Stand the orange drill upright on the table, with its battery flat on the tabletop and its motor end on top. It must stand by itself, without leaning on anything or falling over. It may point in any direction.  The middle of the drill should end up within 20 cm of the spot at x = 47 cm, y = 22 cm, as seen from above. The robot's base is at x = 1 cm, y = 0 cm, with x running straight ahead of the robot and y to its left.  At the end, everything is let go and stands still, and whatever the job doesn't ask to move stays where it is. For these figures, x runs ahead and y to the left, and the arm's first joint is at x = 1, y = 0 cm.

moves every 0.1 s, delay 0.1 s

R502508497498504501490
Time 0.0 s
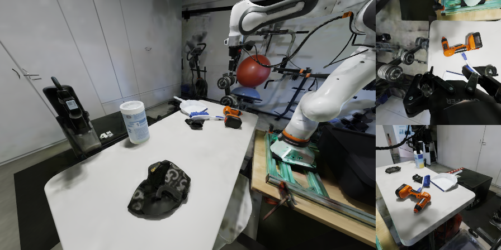C533 R582529463519597516451523416088e659464374

R503515494496509501490
R505527490494516502493
R507535487492521503500
R509539486490523504500
R509541487490525504500
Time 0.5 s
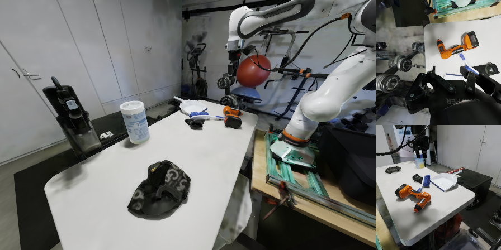C533 R583536459520598507439518423077e658464374

R507540488491525505500
R506539487491526505500
R505538487491526505500
R505537486491526505500
R504537487491526505500
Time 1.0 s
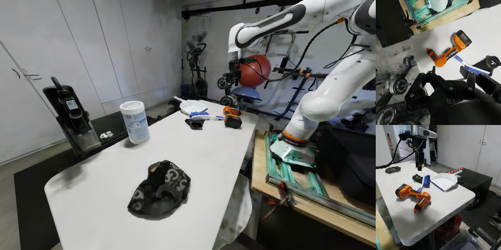C533 R585550454516598490420507441077e658464376

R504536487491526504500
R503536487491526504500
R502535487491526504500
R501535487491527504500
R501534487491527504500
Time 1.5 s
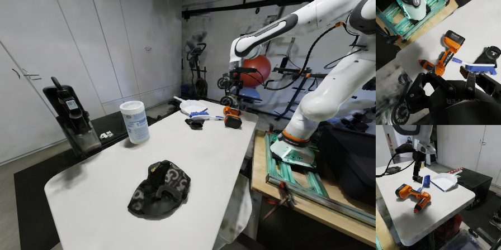C533 R587563449506597475405498468077e657464378

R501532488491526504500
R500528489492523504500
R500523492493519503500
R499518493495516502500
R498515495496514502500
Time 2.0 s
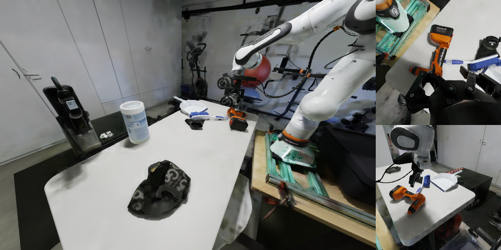C533 R587576443492593463400491498077e656464379

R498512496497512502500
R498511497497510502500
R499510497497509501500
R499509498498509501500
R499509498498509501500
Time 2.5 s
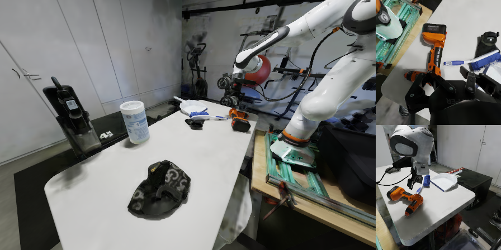C533 R586580441487591461401490509077e656464380

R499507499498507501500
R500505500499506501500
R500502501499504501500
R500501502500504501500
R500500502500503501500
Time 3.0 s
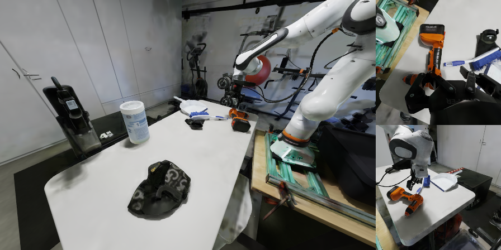C533 R586583440485590460402489514077e656464380

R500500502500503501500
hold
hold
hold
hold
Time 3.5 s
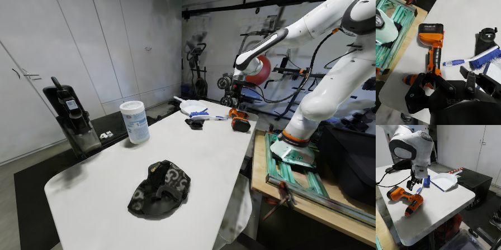C533 R586583441483590460402489517077e656464380

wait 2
R508497492
R516495484
R523497476
R527498470
R524507468
R519516470
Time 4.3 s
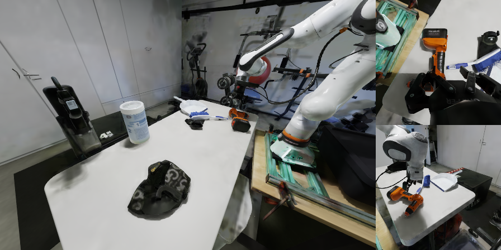C533 R590583435482589459402488518077e660464376

R511526474
R503532477
R498526483
R495523486
R494521489
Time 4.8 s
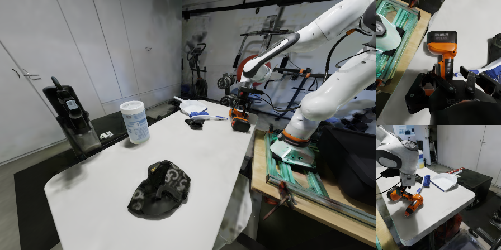C533 R594592426482590460402489519077e664464373

R493521491
R494520492
R494518494500497500500
R495513496500497500500
R495511497500497500500
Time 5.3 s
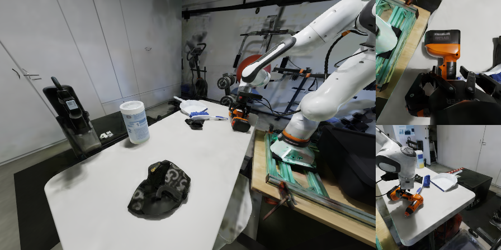C533 R593598423482590461403489520077e661464374

R495510496500496501500
R495511496500496501500
R495512495500496501500
R496511496500496500500
R496509497500496500500
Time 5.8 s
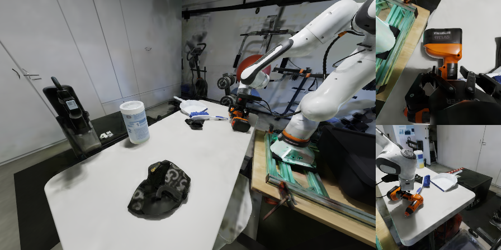C533 R592601422482590461403489520077e660464376

R496506498500496501500
R496504499500497501500
R497503499500497501500
R497503499500497501500
R497503499500497500500
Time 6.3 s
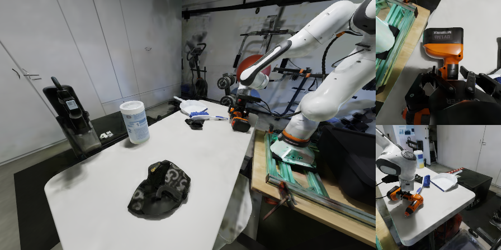C533 R592602422482590460403489519077e659464377

R498503500
R498501501
R498500502
R498499502
R499499502
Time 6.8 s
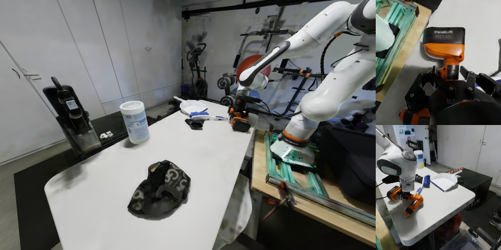C533 R592603421483590460402489517077e658464377

hold
hold
hold
hold
R501499499500500500460
R501499499500500500460
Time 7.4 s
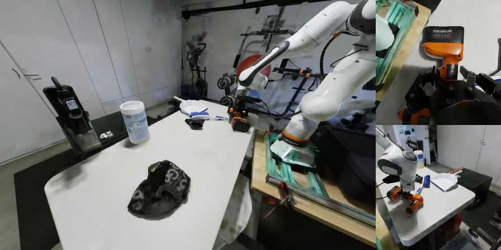C533 R591603422483590460402489517076e657464378

R501499499500500500460
R501499499500500500460
R501499499500500500460
R501499499500500500460
R501499499500500500460
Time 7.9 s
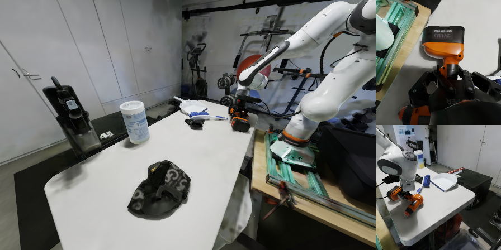C533 R591603422483590460402489517057e658464377

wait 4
R501490499
R500481499
R498462497503500500490
R495444496505500500490
R490434495513500499490
R487431494520500499490
R486438492524500499490
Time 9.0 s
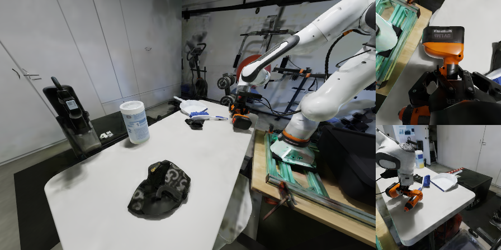C533 R590596421485592463402490514057e663464372

R487447490526500499490
R489457489527500499490
R487465492528500499490
R484470495530500500490
R481473496530500500490
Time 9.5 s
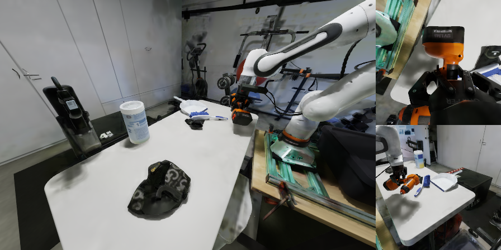C533 R584579415490599493401490506057e677469352

R478475496530499501490
R476476496530499501490
R474477496530499502490
R473477496530498502490
R471478497530498502490
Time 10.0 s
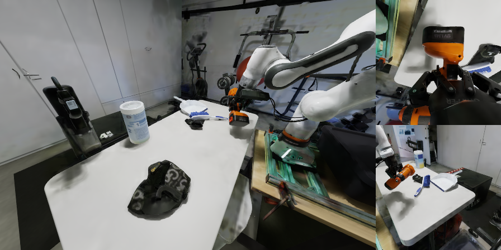C533 R577576410493596526400493500057e681474341

R470479497530497501490
R467480496530497501490
R464479495530497501490
R460479493529496501490
R457479491529496501490
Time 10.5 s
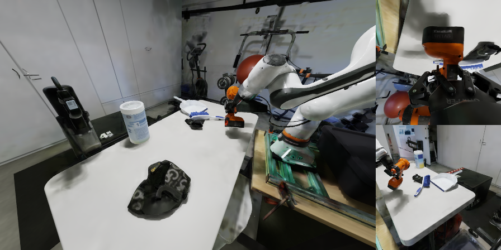C533 R570576406495583556400497495057e677479330

R454480488529496501490
R452481486529496501490
R453482486527496501490
R458481488525497500490
R463480490522498500490
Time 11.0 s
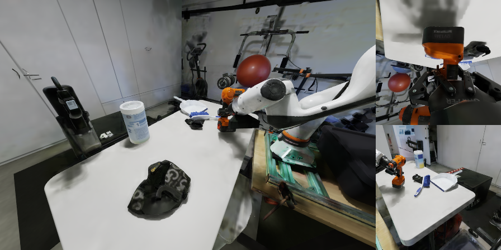C533 R557577399492562578401500490057e666486318

R469478493519499500490
R472477494516499500490
R476477496513499500490
R478478496512499500490
R479479496511499500490
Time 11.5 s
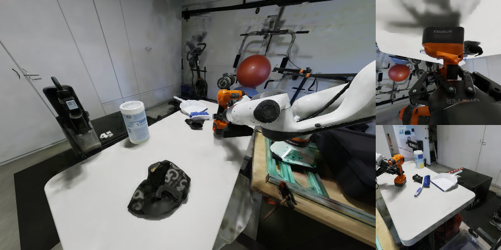C533 R550578396492550586401503489057e660493311

R480479496511499500490
R480479496510499501490
R481479496510499501490
R483479498509499501490
R486479499508500501490
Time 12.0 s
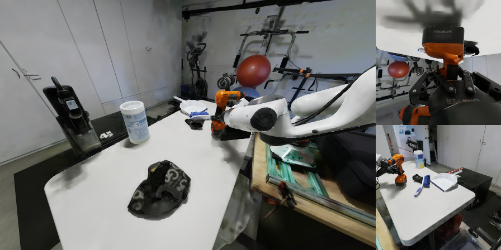C533 R547578394491546588401504488057e657496308

R488479500507500501490
R488479500506500500490
R489479500506500500490
R489479499506499500490
R490482499505499501490
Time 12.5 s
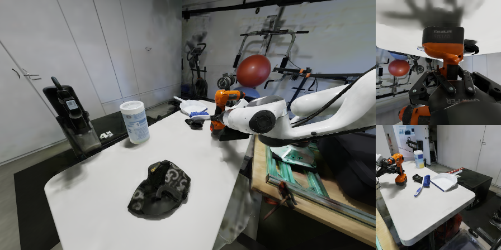C533 R546577394491544589401505488057e656498307

R493487500503499501490
R497492501
R500496502
R501498502
hold
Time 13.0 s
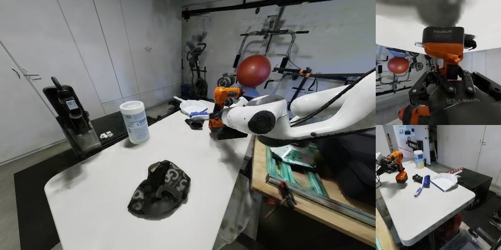C533 R543573394490539591401504488057e656499306

hold
R502502500
R502502499
R502503499
R502503499
R502503499
R501502499
R501502499
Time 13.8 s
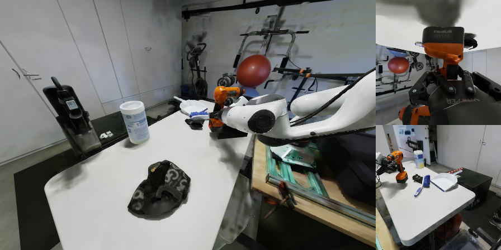C533 R544572394491539591401504488057e656499306

R500502499
R500502499
hold
hold
hold
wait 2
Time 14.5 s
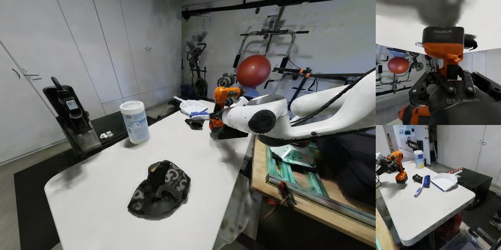C533 R544573394491540591401504488057e656499307

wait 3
R498509500
R498517500501500500490
R498522500
R498522500
R497521501502501502490
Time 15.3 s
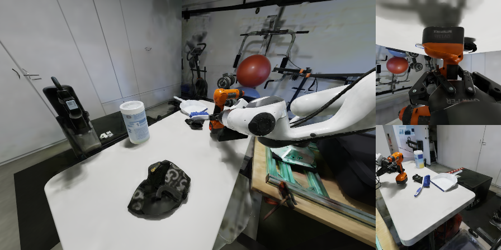C533 R544576394490540591401506486057e656499306

R497518502502502503490
R497516502502502503490
R497514502502502504490
R497512502502502504490
R497511501502502504490
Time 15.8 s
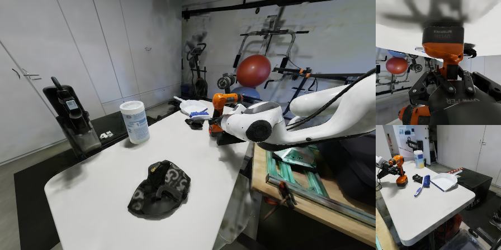C533 R544581393490541591401507486057e653500306

R497512502502502503490
R497509502502502503490
R497507502502502503490
R497504502502502504490
R497503502502502504490
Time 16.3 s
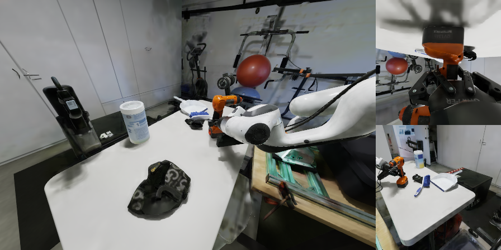C533 R544584393490541591401507486057e652502305

R497503501502502504490
R497503501502502503490
R497502501
R498502501
R499502500
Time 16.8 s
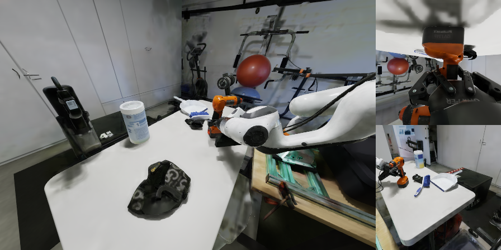C533 R543584394490538592401504488057e652504304

R500502499
R501502498
R501502498
R501502498
R501502498
R501502498
R501502498
R501502498498500499531
R501502498498500499531
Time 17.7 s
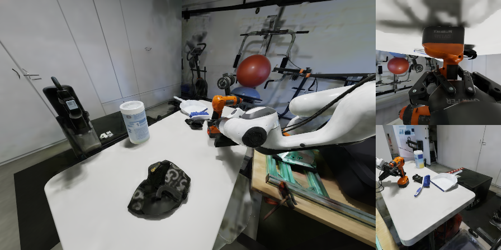C533 R543584394490538592401504488057e651505303

R501502498498500499531
R502502498499500499524
R504503500499500499515
R505503502499501499506
R505502502
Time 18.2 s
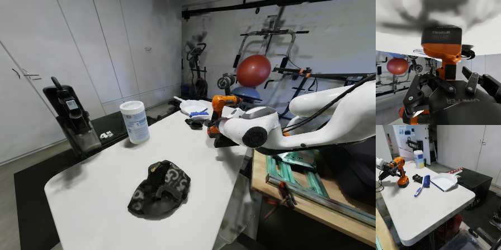C533 R542584393490538592401503487088e651505303

R504502502
R503501502
R502501502
hold
hold
